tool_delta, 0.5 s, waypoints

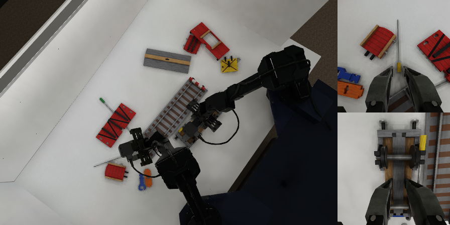R 126 1258 229, -12 98 -13, -73 0 69, 24. L -163 1264 101, -59 78 -22, -34 1 94, 23. Camera 1280, 0 98 21, 100 0 0

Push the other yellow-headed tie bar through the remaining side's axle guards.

R500500500500500500476 L499501502500500500477
